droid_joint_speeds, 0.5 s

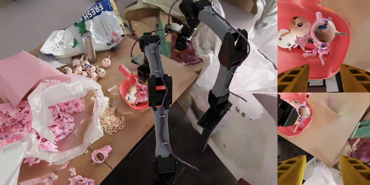R joints -23 92 93 -80 -20 -51, 314 -290 233, 30 25 -92, 51 -86 -7, 57. L joints -43 141 143 -89 -1 -41, 348 -113 126, 4 -3 -100, -4 -100 2, 48. Camera -165 580 1137, 39 -46 -80, -77 -64 0

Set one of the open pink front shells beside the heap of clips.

[0.00, 0.00, 0.00, 0.00, 0.00, -0.01, 0.39, 0.00, 0.01, 0.02, -0.01, 0.00, 0.00, 0.49]
